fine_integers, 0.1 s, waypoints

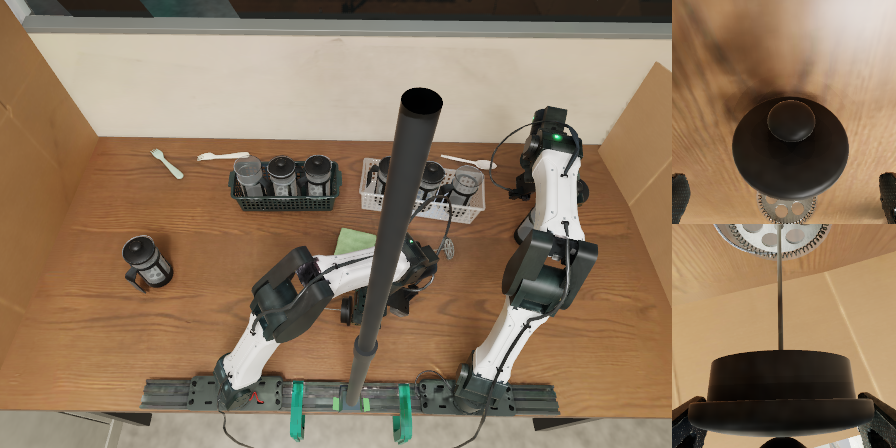R 400 -484 255, 10 -76 -65, 98 -5 21, 71. L 191 -12 82, 3 34 -94, -100 9 0, 91. Camera -153 43 979, 53 0 -85, 2 -100 1
40014,-48430,25510,17782,15377,-6005,7107,19078,-1205,8161,-19309,21178,3356,9148

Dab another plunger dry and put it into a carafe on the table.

41301,-48822,20069,17968,16361,-6933,3007,18667,-256,4489,-19383,21043,3558,9180
